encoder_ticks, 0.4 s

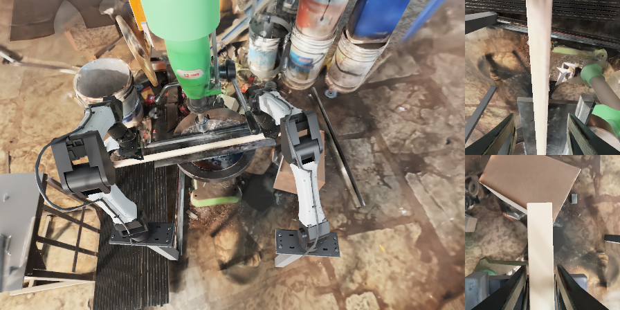R joints 23 134 107 -67 24 98, 425 -176 22, 10 -39 -92, -96 -27 1, 28. L joints 17 95 66 -62 10 -89, 278 334 70, 3 -17 -98, 96 28 -2, 50. Camera -172 -37 901, 48 3 -88, 6 -100 0
2305,3571,3264,1287,2316,3159,28,2238,3134,2794,1348,2164,1032,50

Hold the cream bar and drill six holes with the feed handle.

2306,3570,3266,1281,2323,3155,55,2238,3134,2794,1348,2164,1032,50
